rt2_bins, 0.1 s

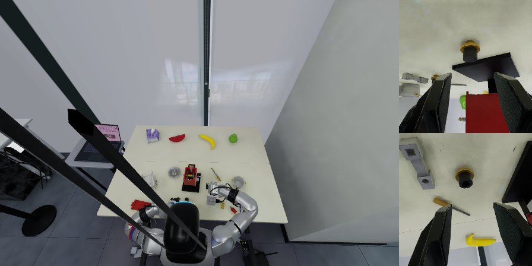R 302 -115 83, 43 2 -90, 12 99 9, 41. L 218 67 65, 51 -38 -77, 59 81 0, 42. Camera -76 -66 1005, 67 3 -74, 1 -100 -3

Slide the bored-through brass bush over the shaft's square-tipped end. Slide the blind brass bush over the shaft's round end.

0 128 128 127 126 127 131 126 129 128 129 128 126 129 126
